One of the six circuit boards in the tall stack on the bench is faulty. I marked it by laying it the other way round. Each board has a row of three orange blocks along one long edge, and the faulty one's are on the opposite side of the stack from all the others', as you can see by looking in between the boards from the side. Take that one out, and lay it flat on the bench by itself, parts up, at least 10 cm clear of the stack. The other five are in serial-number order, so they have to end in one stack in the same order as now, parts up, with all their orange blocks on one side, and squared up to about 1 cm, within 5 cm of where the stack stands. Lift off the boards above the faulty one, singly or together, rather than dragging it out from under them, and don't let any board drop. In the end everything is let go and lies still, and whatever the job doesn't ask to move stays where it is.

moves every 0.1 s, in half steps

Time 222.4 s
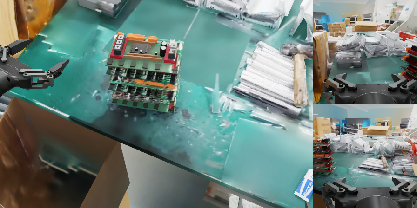C557 R548644305510527596600498490103e479625163 L444646388555526579583494445104e360641247

L504500498500504500500
L506500499500508500500
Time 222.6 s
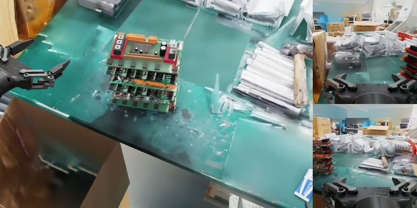C557 R548644305510527596600498490103e479625163 L445646388557526578582494443104e359640248

L511498499501516497500e449488535
L515496498503524496500e438484548
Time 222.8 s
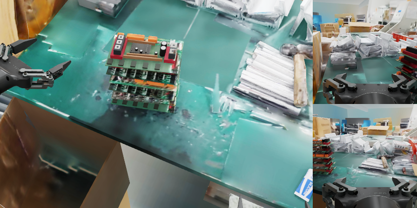C557 R548644305510527596600498490103e479625163 L447645387563525574577492437104e354639252

L521502497504530498500
L526502497502532495500
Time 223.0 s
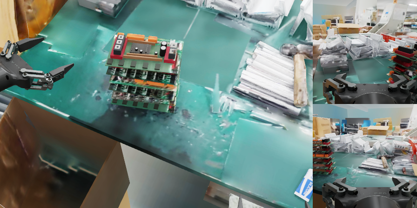C557 R548644305510527596600498490103e479625163 L450645386572523566569492428104e349638257

L521500500502532495500
L519500501503532496500
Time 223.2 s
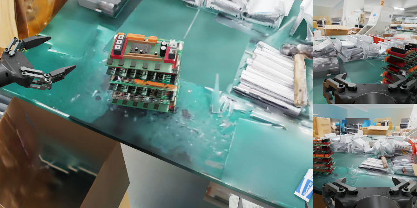C557 R548644305510527596600498490103e479625163 L453645385580520557559491420104e346636263

L521502500503534496500
L522504499503534496500
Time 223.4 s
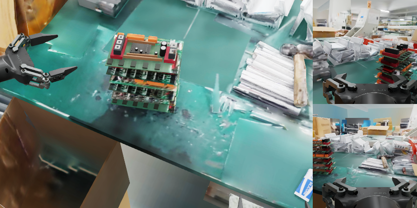C557 R548644305510527596600498490103e479625163 L456644385587518546548491413104e344635270

L522504499503532496500
L522504499502532495500
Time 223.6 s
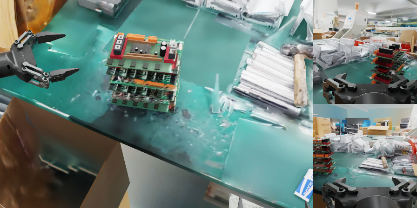C557 R548644305510527596600498490103e479625163 L459644383592516535536491407104e344634277

L522502499502534495500
L522504502501534497500
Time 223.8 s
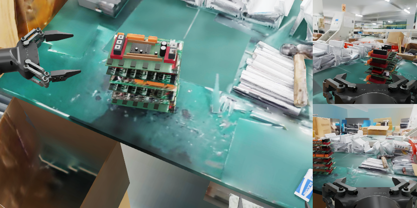C557 R548644305510527596600498490103e479625163 L462644382597514522523491403104e345632284

L522502502501532497500
L522502502503532496500
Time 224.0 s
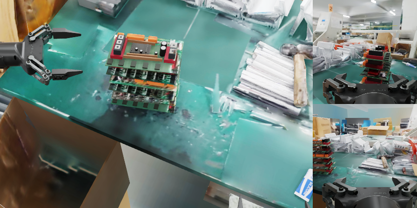C557 R548644305510527596600498490103e479625163 L465643381599512509510492401104e348631292

L520504503503530496500
L516502505500524496500
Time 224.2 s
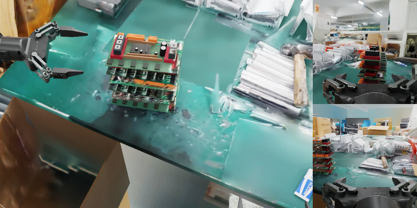C557 R548644305510527596600498490103e479625163 L467643381599511499499493400104e352629299

L515502503498520496500
L514502501501518497500
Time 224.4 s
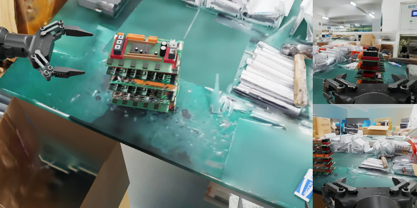C557 R548644305510527596600498490103e479625163 L468643381599510491492493401104e355628304

L514500501501518497500
L513502499501516497500
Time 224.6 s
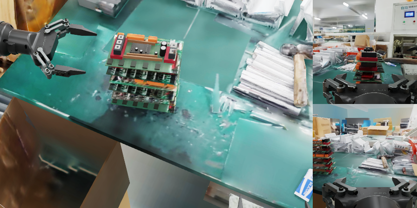C557 R548644305510527596600498490103e479625163 L470643380598509485485494401104e358626308

L510502501501512497500e511476540
L507502501499510498500e501474536
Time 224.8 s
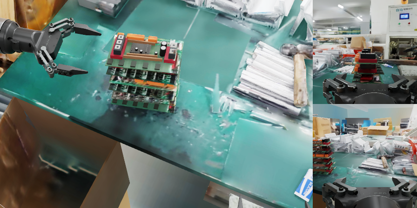C557 R548644305510527596600498490103e479625163 L471643380598507480481494402104e360624312

L501504502
L499502503
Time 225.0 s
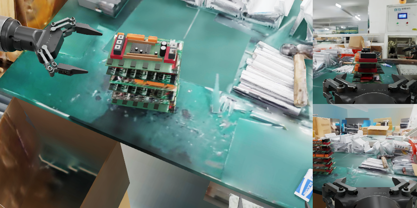C557 R548644305510527596600498490103e479625163 L472643380597508479479494402104e360623314

hold
hold
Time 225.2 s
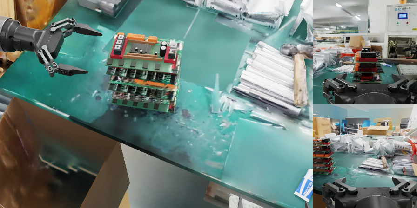C557 R548644305510527596600498490103e479625163 L472643380597508479479494402104e360623314

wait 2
R497500506497496499500 L507500501
R496498514496494497500 L518500499
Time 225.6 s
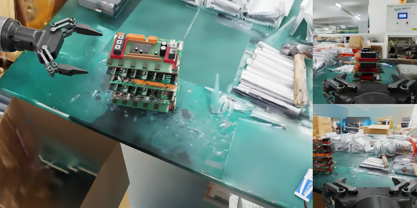C557 R548644305509528595600497492103e481625163 L472643380597508479479494402104e360623314

R490494528494486497500 L540500494
R486494537491480496500e577496508 L558500489e516498509
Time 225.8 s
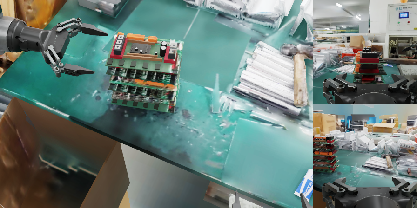C557 R547644309503531595600496498103e487625164 L477644380598508479480494402104e362623314

R488490548489478492500e596496516 L569498485e519498510
R482492551486476492500 L569498485
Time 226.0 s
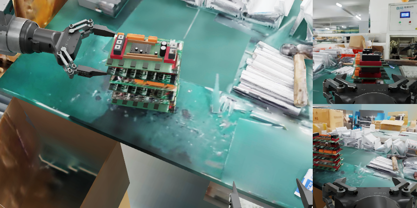C557 R545643314496536593600494506103e497625166 L483643379598508479480494402104e364623316

R480490555486472492500 L561498482
R483490555486472492500 L550498486
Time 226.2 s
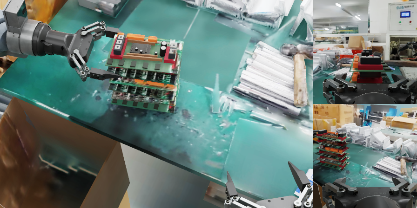C557 R542642319488541590598492517103e508624170 L489643377597508479479494402104e367624316

R485492556486474492500 L535498492
R484490554486474492500 L526498493
